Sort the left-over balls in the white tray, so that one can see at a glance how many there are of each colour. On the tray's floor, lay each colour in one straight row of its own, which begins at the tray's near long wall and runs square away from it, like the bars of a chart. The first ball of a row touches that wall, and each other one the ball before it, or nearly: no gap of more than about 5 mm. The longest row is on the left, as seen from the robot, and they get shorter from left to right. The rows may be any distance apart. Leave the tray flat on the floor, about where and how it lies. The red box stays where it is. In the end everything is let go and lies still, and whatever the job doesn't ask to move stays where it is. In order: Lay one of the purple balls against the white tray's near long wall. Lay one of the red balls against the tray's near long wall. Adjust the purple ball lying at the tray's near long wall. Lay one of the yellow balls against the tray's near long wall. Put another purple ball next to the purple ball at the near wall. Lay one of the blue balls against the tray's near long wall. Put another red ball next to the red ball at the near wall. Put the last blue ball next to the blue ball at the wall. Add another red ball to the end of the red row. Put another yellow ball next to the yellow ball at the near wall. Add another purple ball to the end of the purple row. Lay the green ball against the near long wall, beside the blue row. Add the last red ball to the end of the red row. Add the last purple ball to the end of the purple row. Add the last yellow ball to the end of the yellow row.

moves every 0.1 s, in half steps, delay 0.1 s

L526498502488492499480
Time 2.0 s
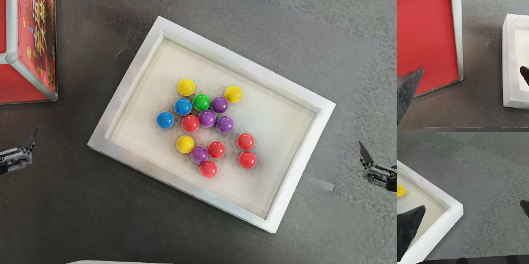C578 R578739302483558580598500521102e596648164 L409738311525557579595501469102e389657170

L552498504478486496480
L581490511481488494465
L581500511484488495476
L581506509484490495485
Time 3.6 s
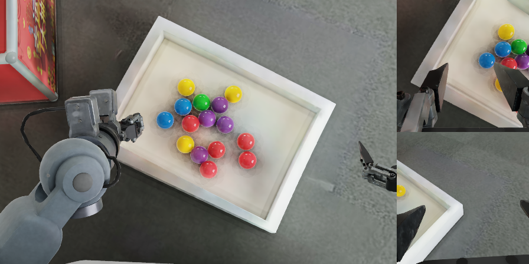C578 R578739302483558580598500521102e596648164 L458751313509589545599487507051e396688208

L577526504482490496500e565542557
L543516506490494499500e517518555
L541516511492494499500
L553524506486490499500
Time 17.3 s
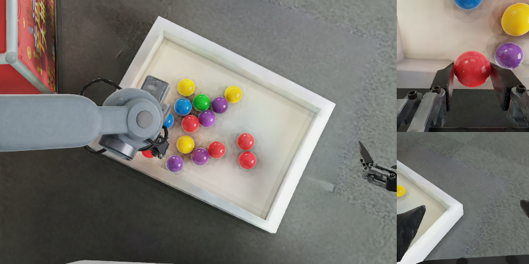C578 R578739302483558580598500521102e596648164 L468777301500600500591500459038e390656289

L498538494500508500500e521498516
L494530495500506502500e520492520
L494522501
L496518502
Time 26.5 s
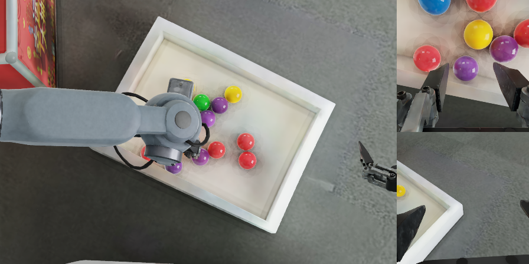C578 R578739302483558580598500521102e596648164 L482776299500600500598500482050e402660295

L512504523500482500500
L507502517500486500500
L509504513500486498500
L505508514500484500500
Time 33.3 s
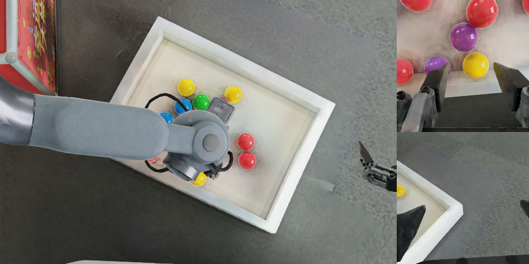C578 R578739302483558580598500521102e596648164 L493777292500600500585500448050e411663297

L504506522
L499506516500504500500e516480521
L501506516e520476524
L500504522502504502500
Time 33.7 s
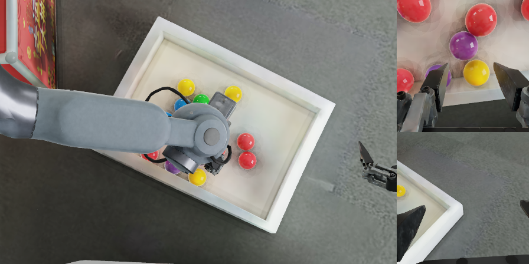C578 R578739302483558580598500521102e596648164 L494778295501600499584499445050e412661298

L500506518
L501504510500504502500
L499502506e509488511
Le507488509
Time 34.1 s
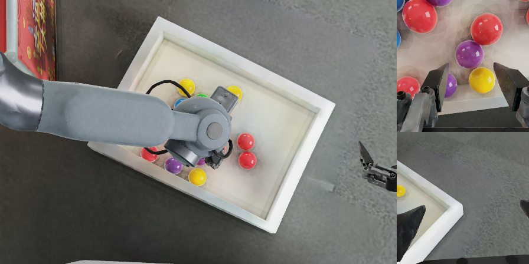C578 R578739302483558580598500521102e596648164 L494779297500600500583500444050e414659300

L498500504
hold
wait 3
L500522500
L500544500
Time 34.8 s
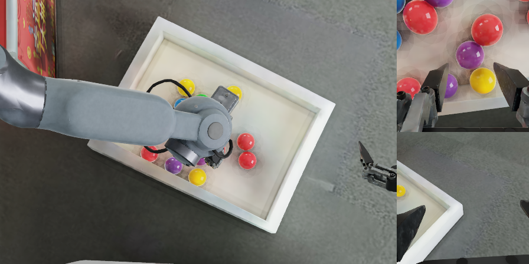C578 R578739302483558580598500521102e596648164 L494779298500600500582500443050e416659301

L496552496
L496550496
L498530498500498500483
L496512498500498500483
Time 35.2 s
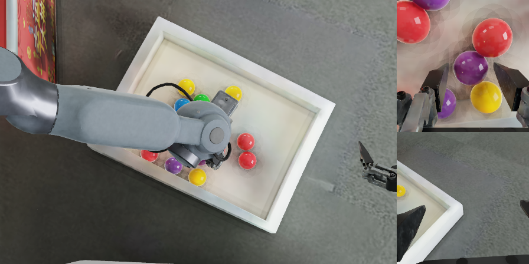C578 R578739302483558580598500521102e596648164 L495787298500600500582500443050e419662300

L498502498500500500487
L498500498500500500495
L498500498500500500495
L498500498500500500495
L498480498500500500505
L498460500
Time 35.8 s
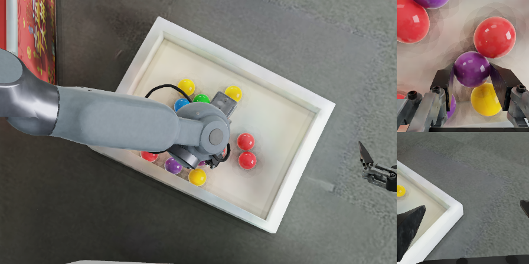C578 R578739302483558580598500521102e596648164 L494788298500600500582500443038e418662300

L504436504
L506424503500498500500e484460519
L489444513500494498500
L470468527502490498500
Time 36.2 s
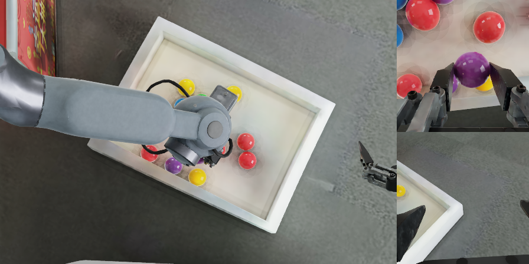C578 R578739302483558580598500521102e596648164 L493777298500600499583500445038e414657302

L452500530500488500500
L458516528500488500500
L471532516500490502500
L488540503500494500500e510508499
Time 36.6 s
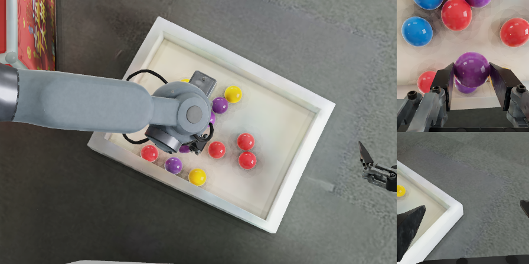C578 R578739302483558580598500521102e596648164 L486777304500600500588500452038e408654301

L499540494500496500500e518510500
L494530499
L496524496
L498522494
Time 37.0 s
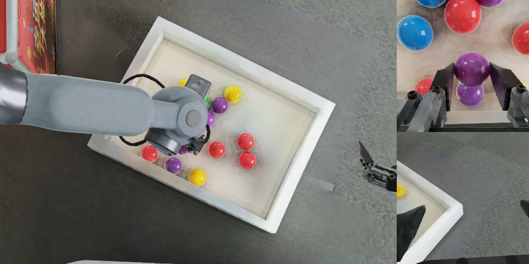C578 R578739302483558580598500521102e596648164 L485783304500600500589500454038e410656301

L498518494
L498516494
L498516494
L500512496
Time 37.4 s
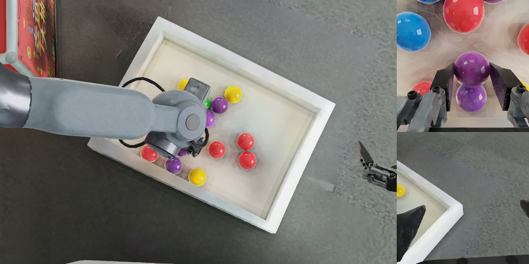C578 R578739302483558580598500521102e596648164 L484787303500600500589500454038e411658300

L500510496
L500510498
L498508496e506496503
L498504498e504494506
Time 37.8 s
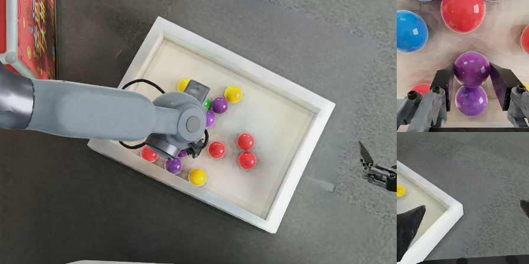C578 R578739302483558580598500521102e596648164 L484789303500600500589500454038e412658300

L498500498
hold
hold
L500500498498500500514
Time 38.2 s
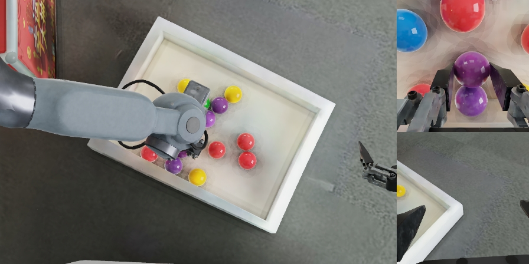C578 R578739302483558580598500521102e596648164 L484789303500600500589500454038e412658300

L500500498498500500513
L500500502500500500510
hold
hold
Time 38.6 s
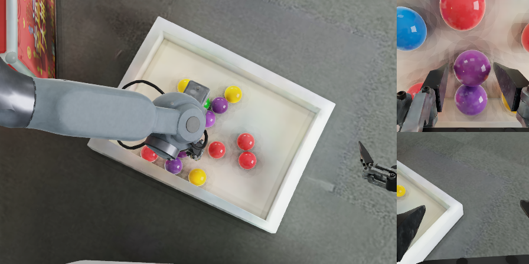C578 R578739302483558580598500521102e596648164 L484789302500600500589500454050e412658301

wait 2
L500484502
L500468502
L502450500
L504440500
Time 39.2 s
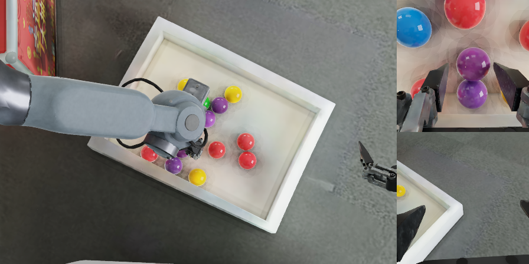C578 R578739302483558580598500521102e596648164 L484785302500600500589500455050e411656301

L495448516
L485462533
L474480546
L476492544
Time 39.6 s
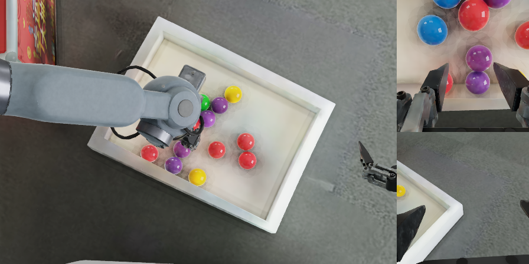C578 R578739302483558580598500521102e596648164 L482776306500600500589500454050e407650303

L477500540
L481500532
L486504523e505480510
L488508519e509480513
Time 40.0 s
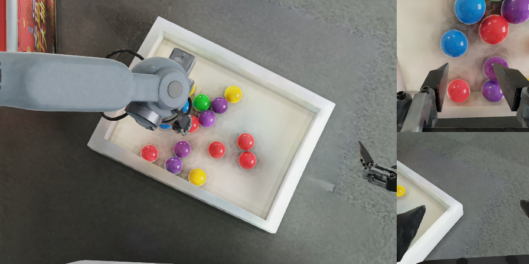C578 R578739302483558580598500521102e596648164 L478776313500600500589499454050e405647303

L487510517
L489510513
L493508511
L493508509e511486509
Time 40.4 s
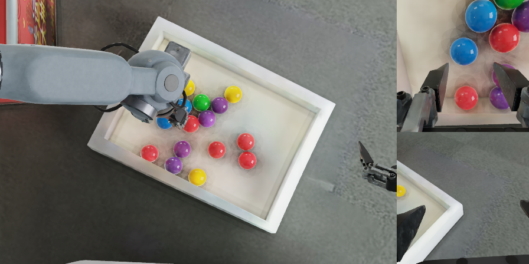C578 R578739302483558580598500521102e596648164 L476777317500600500589500455050e406645305

L491510509e513484511
L493506509
L494502504
hold
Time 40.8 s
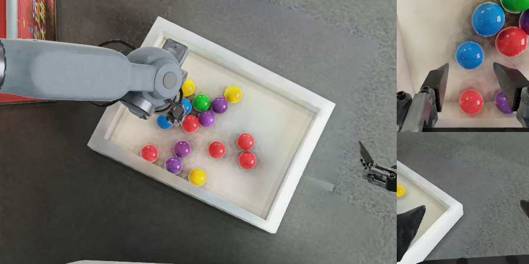C578 R578739302483558580598500521102e596648164 L475779318500600500589500454050e408644306

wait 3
L500522498
L500544498
L498554494
L496552496
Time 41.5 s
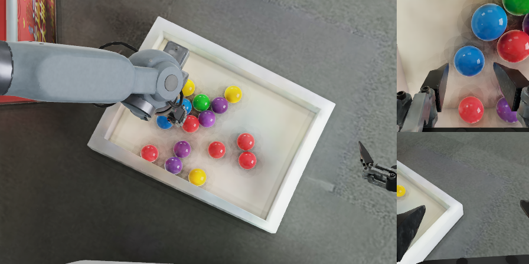C578 R578739302483558580598500521102e596648164 L475784318501600500589499454050e409646306

L498530498500500500483
L496512498500500500483
L498502500500500500487
L498502500500500500495
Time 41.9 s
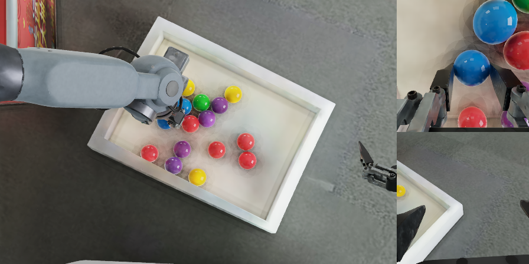C578 R578739302483558580598500521102e596648164 L475789318501600500589499454038e411649305

L498502500500500500495
L498502500500500500495
L498482500500500502505
L498460500
L504436500
L506424499e479446514
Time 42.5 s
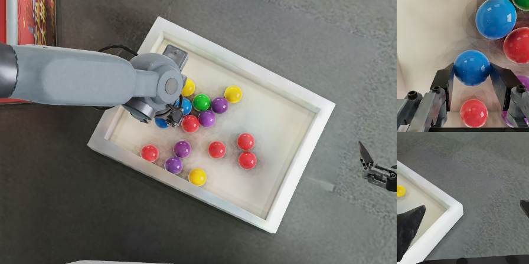C578 R578739302483558580598500521102e596648164 L474785318499600500589501454038e410647305

L524442478e495462512
L539466459
L551486437
L555492437
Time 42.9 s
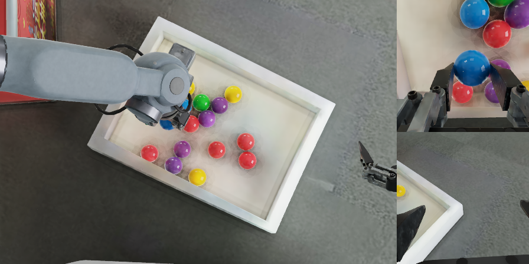C578 R578739302483558580598500521102e596648164 L479774313499600501589501455038e409641308

L553494437
L533496459
L533498459
L540500452
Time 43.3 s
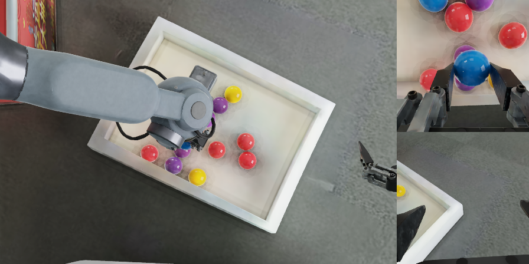C578 R578739302483558580598500521102e596648164 L487773304500600500589500454038e414644308

L555500433e523546486
L533500457e507538485
L534504457
L542506454
